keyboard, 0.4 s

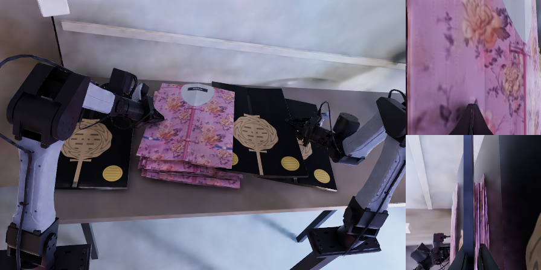R 434 671 728, -76 18 62, 21 98 -3, 10. L -22 680 679, 76 53 37, 58 -82 -1, 0. Camera 755, 13 73 67, 98 -17 0

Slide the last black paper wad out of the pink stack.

R> d49 f8 w8 l2 x10 L> r2 w1 i1
